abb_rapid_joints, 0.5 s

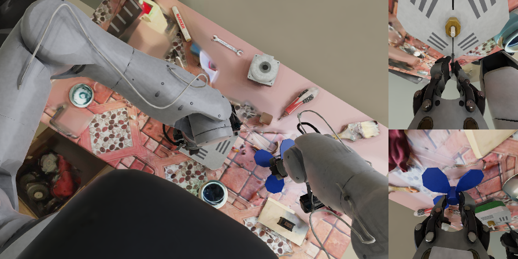R joints 22 -87 -75 -89 -145 1 -22, 374 -159 69, 0 0 -100, -82 57 0, 30. L joints 3 -71 25 -94 -7 33 -66, 285 92 106, -16 14 -98, -66 -75 0, 7. Camera 198 8 1078, 13 8 -99, 54 -84 0
T_ROB_R: MoveAbsJ [22.3,-87.3,-74.7,-89.4,-145.0,0.9,-21.8], vmax, fine, tool0;
T_ROB_R: g_MoveTo 29.7;
T_ROB_L: MoveAbsJ [3.3,-71.1,25.0,-93.6,-7.1,32.8,-66.0], vmax, fine, tool0;
T_ROB_L: g_MoveTo 6.5;

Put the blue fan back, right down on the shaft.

T_ROB_R: g_MoveTo 0.0;
T_ROB_L: MoveAbsJ [4.5,-71.8,25.4,-92.0,-6.8,32.2,-65.3], vmax, fine, tool0;
T_ROB_L: g_MoveTo 0.0;
